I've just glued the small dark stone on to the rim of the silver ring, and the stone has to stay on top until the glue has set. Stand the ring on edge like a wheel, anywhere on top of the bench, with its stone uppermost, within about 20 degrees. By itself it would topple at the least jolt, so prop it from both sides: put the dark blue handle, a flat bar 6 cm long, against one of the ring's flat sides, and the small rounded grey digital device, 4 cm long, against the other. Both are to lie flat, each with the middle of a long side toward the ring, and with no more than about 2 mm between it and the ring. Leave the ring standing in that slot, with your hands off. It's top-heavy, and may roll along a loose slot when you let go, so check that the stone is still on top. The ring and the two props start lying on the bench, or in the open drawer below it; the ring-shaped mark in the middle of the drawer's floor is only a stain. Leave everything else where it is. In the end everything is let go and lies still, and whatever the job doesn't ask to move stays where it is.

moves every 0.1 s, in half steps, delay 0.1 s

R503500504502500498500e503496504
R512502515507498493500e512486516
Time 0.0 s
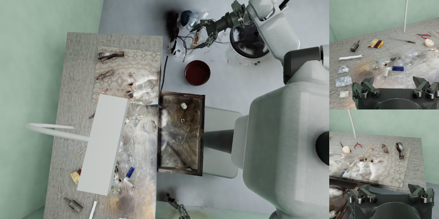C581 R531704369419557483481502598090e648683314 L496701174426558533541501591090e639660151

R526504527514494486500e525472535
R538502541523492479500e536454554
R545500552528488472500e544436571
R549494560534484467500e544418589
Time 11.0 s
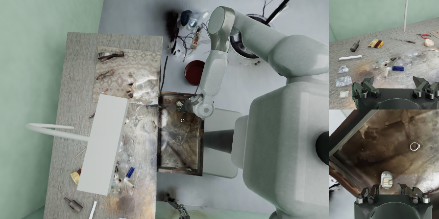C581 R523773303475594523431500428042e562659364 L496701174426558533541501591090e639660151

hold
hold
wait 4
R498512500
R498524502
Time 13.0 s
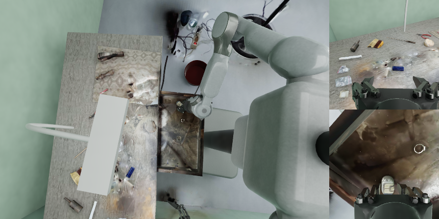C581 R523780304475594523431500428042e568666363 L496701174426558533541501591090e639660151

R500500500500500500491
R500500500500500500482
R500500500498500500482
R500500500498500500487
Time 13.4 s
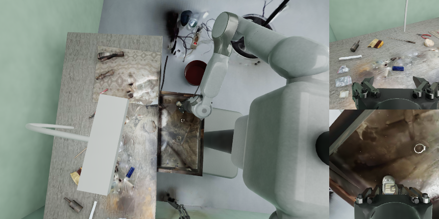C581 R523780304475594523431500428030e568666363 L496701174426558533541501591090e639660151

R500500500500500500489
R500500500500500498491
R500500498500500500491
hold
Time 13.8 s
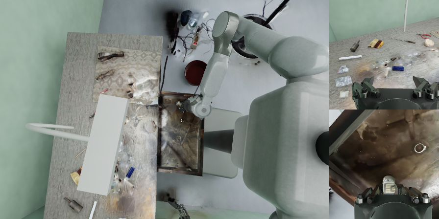C581 R523780304476594523431500428029e568665363 L496701174426558533541501591090e639660151

hold
hold
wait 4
R500470500
R500442500
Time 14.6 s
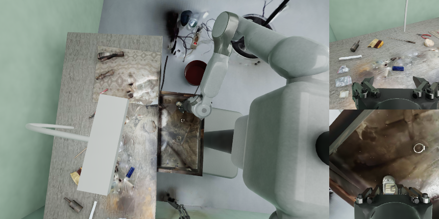C581 R523779304476594523431500428029e568665363 L496701174426558533541501591090e639660151

R488402498500494500490
R479378495500490502490
R448378477499478504490e485454522
R430394463498464502490e467456513
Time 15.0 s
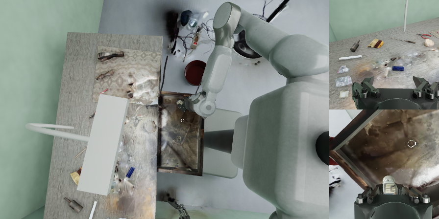C581 R522761302475594522436501423029e566658367 L496701174426558533541501591090e639660151

R411424454499456504490
R402448449499452504490
R404468445498450502490
R402476447499450504490e439460484
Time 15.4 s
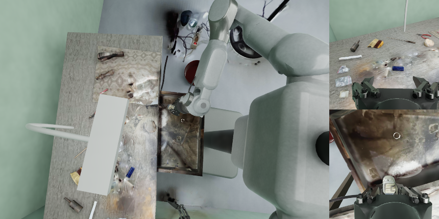C581 R506748293470595512465500406029e558651367 L496701174426558533541501591090e639660151

R402484449499450504490e437458482
R404488450501450504490
R404494450500450502490
R404500446500450502490
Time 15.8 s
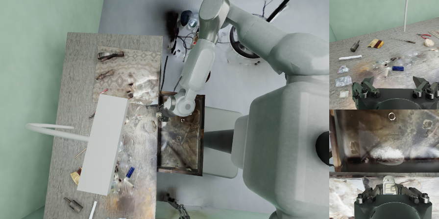C581 R488746281467594498503499400029e547645363 L496701174426558533541501591090e639660151

R418510459500460502490
R437522466500470502490
R461530481502480502490
R476532489502488500490e473490477
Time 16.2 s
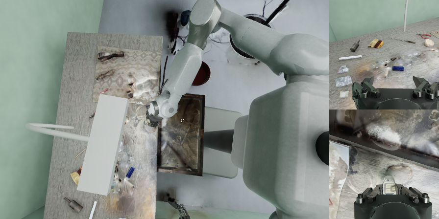C581 R474750273468594489530499404029e539643357 L496701174426558533541501591090e639660151

R491524495e480486485
R494512501
R496506501
R498506500
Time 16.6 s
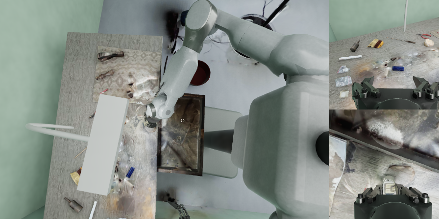C581 R472754272469594488533499406029e536642354 L496701174426558533541501591090e639660151

R500504500
Re494488499
Re494488499
hold
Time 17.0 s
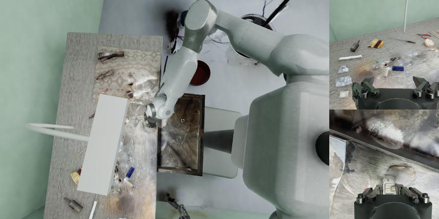C581 R472755272469594488533499406029e535642354 L496701174426558533541501591090e639660151

hold
hold
R500500500500500500516
R500500500500500500516
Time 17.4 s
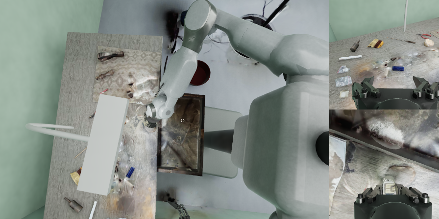C581 R472755272469594488533499406030e535641354 L496701174426558533541501591090e639660151

R500500500500500500512
hold
R498498498
R498496498e490482497
